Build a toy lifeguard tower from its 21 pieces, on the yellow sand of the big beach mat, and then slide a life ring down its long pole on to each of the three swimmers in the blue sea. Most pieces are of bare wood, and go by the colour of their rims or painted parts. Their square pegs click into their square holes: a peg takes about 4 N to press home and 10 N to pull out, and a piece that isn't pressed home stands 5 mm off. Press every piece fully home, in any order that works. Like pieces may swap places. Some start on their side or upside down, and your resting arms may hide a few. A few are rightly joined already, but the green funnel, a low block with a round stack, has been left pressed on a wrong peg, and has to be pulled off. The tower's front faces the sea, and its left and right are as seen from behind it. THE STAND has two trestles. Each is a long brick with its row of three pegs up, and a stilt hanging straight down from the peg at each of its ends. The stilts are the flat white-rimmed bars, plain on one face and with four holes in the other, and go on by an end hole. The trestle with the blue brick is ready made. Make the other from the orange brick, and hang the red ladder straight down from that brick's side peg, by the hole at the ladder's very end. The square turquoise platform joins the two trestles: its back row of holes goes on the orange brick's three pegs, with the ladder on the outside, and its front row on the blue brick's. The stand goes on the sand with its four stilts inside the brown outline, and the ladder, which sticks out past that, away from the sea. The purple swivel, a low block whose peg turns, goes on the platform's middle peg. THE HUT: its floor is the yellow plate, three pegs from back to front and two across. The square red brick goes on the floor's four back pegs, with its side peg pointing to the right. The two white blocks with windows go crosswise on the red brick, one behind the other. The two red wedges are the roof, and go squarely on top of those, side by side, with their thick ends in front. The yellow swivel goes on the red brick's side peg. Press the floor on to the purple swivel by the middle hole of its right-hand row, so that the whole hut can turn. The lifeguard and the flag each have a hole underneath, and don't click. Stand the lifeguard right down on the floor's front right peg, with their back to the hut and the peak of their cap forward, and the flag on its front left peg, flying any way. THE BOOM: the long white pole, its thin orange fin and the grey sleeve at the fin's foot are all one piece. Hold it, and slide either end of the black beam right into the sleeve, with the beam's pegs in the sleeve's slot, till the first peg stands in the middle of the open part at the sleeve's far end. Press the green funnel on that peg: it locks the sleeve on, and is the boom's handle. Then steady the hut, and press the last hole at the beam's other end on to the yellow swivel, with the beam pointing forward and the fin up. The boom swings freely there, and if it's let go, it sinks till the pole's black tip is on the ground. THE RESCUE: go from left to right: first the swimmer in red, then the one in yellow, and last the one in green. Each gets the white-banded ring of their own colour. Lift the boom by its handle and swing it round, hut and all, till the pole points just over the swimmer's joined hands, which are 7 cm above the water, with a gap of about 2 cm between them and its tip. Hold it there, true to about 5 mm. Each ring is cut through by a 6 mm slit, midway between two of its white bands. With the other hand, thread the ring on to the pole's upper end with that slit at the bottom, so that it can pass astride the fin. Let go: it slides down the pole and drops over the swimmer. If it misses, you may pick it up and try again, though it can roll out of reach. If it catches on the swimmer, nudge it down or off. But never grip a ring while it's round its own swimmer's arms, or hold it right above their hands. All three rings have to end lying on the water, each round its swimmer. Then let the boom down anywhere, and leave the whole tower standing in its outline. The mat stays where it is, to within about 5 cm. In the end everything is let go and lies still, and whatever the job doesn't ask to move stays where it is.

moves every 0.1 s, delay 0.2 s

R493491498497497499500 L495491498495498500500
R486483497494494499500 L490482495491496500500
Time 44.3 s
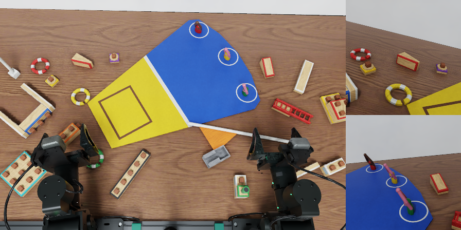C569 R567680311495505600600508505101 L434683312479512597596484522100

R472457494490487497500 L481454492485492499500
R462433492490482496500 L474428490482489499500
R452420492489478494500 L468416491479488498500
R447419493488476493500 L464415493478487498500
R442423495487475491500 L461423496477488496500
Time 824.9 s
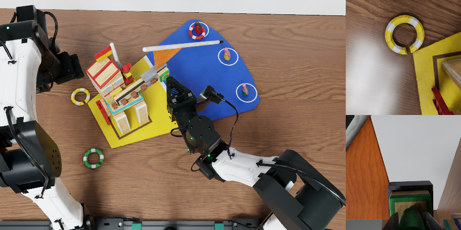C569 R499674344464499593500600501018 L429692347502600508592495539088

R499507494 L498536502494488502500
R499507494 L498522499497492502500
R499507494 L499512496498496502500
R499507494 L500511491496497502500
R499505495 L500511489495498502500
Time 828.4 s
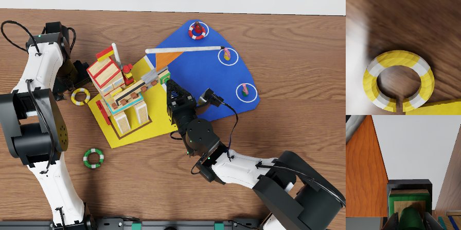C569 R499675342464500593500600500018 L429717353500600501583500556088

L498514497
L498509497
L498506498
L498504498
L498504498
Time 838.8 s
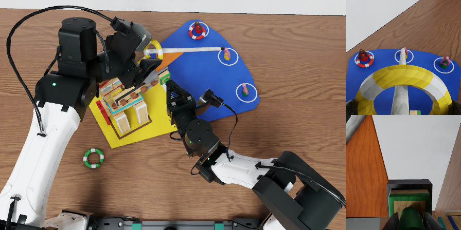C569 R499675342465500594500600500018 L492647345571543556562501421060

R500497500
R501497500
R500497500
R500497500
R500497500
R500497500
R501497500
R500497499
R500497500
R500497500
R501497500
R500497500
R500497500
R501497500
R500497500
R500497500 L499501500
R500497499501501501500 L499502499499499500490
R500497499
R500497500
R500498500
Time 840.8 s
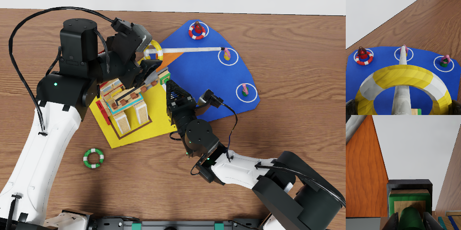C569 R499675342465500594500600500018 L492648345571544556562500422060

R500498500
R500498500
R500498500
R500498500
hold
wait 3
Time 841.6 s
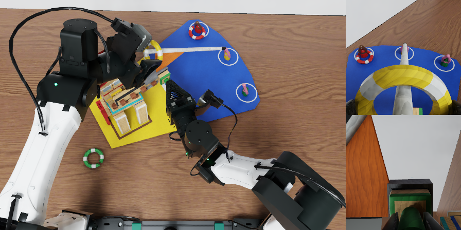C569 R499675342466499594499600501018 L491648346570544556563499422060

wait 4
L503503502499502499490
L506507504499504498490
L509510506498506498490
L511515508497508497490
L509513507498507498490
L506506505500505498490
L504500502501504499490
L503500502501503499490
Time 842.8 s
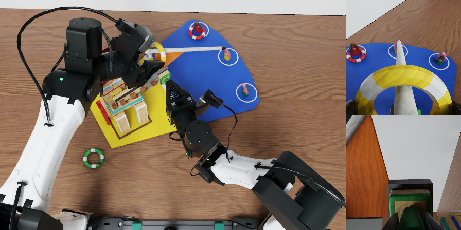C569 R499674342466499594499600501018 L493652347573544552560495420060

L503501502501503499490
L503501503
L503501503
L502501503
L502501503
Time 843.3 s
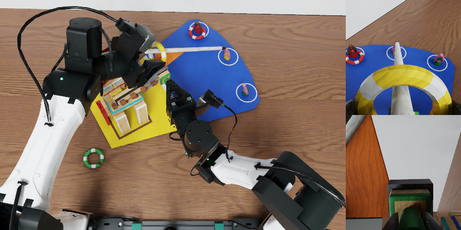C569 R499674342466499594499600501018 L494652347574544551559495419060

L502501503
L502501503
L502501503
L502501503
L501501503
hold
L500498501
L500498501
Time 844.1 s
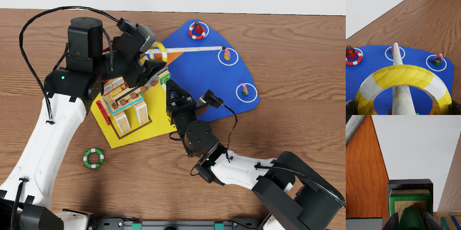C569 R499674342466499594499600501018 L494652347575544550557495418060

L500498501
L500498501
L500498501
L500498501
L500498501
L500498501
L500498501
L500498501
L500498501500500500514
L499498501500500500512
L499497501501500500510
L499497501
L500497501
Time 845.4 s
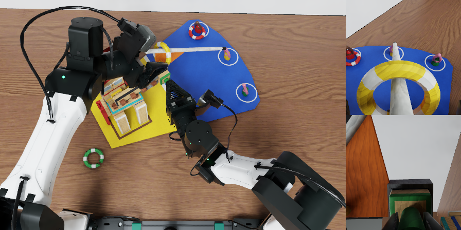C569 R499674342466499594499600501018 L495653347576543549556495418071

L499497501
L499497501
L499497501
L499497501
L499497501
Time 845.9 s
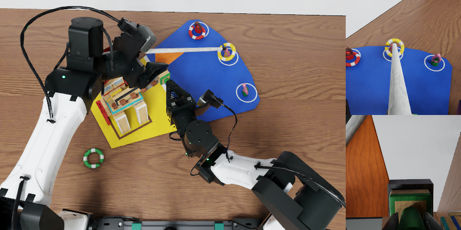C569 R499675342466499594499600501018 L495653347576543549556495417071

L499497501
L499497501
L499497501
L499497501
L500497501
L500498500
hold
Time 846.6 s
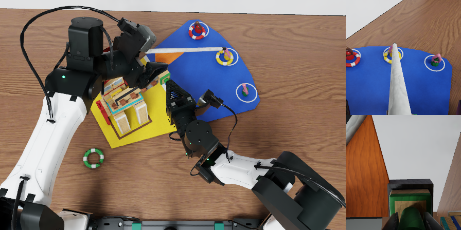C569 R499674342466499594499600501018 L495652347576543549556495417071

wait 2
R501499501 L493489496502498500500
L486479492504498500500
L481472485504498500500
L476465480505499500500
R500501501 L475462475504500500500
R500502501499500499500 L476463473504501500500
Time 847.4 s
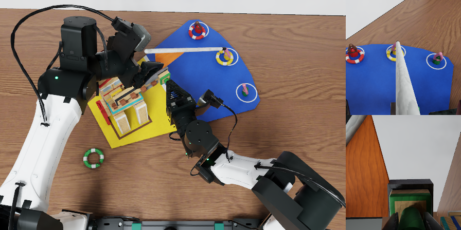C569 R499674342466499594499600501018 L491650345574544551558495419071

R500503499 L471466465500498500500
R500503498498502499500 L467469458496495501500
R499498494499506500500 L461477448488487502500
R498492491500509501500 L457484441483481503500
R498490487500513502500 L455503442476474504500
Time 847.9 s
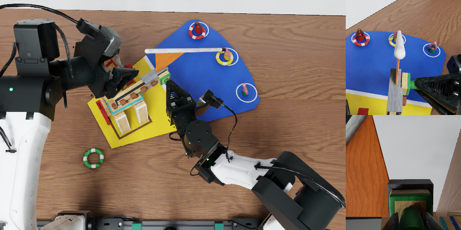C569 R499675341467500594500600500018 L477639333570550551564489424071

R499490485500515502500 L453518447471469506500
R500498485500517501500 L455540455464465506518
R502506486499519500500 L455555461460463507518
R504505486499519500500 L457570469455461507509
R506503486500519501500 L458583473450459506500
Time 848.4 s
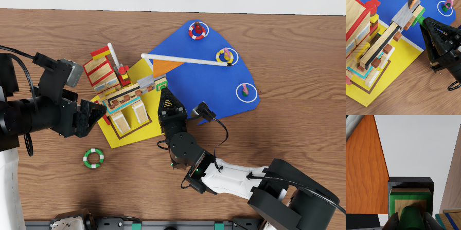C569 R496674335480500598501600500018 L459644310548575547586470459084

R510502488500516501500 L464589480451459506500
R510501491500513501500 L469592483452459507500
R509501495500509501500 L476591489456461509500
R505501498500506501500 L482590492459463510500
R503501500500504501500 L490585492465468509500
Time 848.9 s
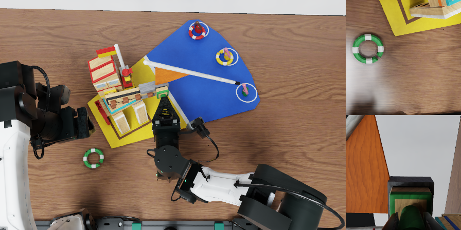C569 R496675330496499600501600501018 L446675304525596512594473520088

R502500501500503501500 L495578489470472508500
L499557488479480506500
L501542487486486505500
L502523488492492504500
L502514487493495502500
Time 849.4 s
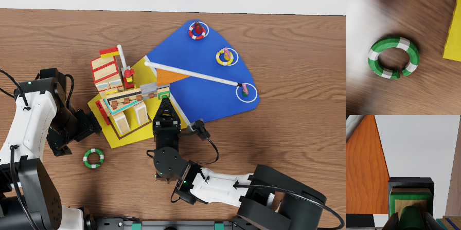C569 R497675330498499600501600501018 L443705306517597484583494555088

L501509487494497502500
L501509487494498501500
L501508487494499501500
L501508488494499501500
L501508488494499501500
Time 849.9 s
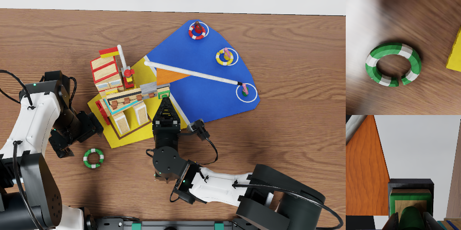C569 R497675330500499600501600501018 L443708306516597483581497559088

L501508488494499501500
L501508488494499501500
L501508488494499501500
L501507489495499501500
L500504493497499501500
L500501497
L500501498
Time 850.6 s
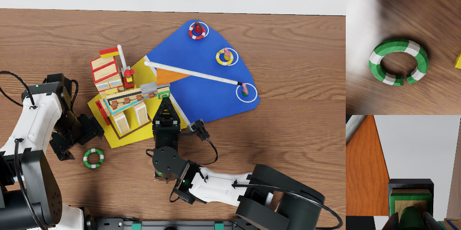C569 R497675330500499600500600501018 L443710304516597479580500560088

L500501498
L500501498
L500501498
L500501498
L500501498
L500501498
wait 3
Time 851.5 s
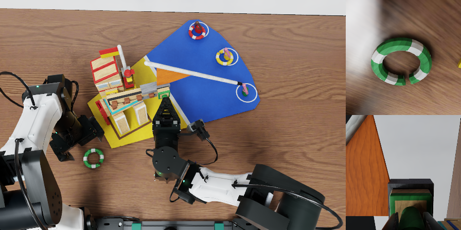C569 R497675330500499600500600501018 L443710303515596478580501560088

L500503499
L501508499
L502516497
L502522496
L503524494499499500500
L504524494
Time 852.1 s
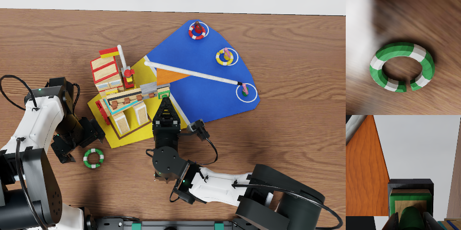C569 R497675330500499600500600501018 L443714303515597479580500560088

L504520495
L503516496
L502510498
L502506500
L501502500
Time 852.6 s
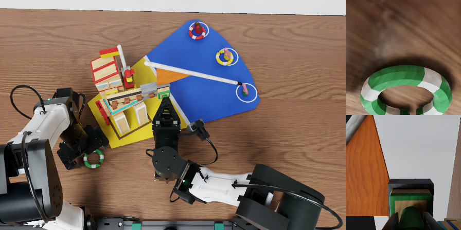C569 R497675330500499600500600501018 L444723300515596478580501561088

hold
hold
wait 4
L501500501500500500460
L501500501500500500460
L500500501500500500460
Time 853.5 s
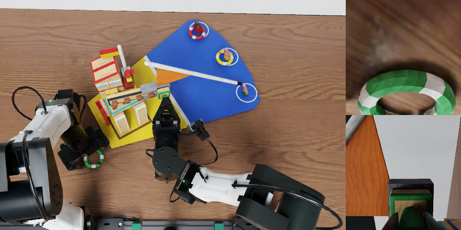C569 R497675330500499600500600501018 L445724300515596478579502561078

L500500501500500500460
L500500501500500500460
L500500501500500500460
hold
hold
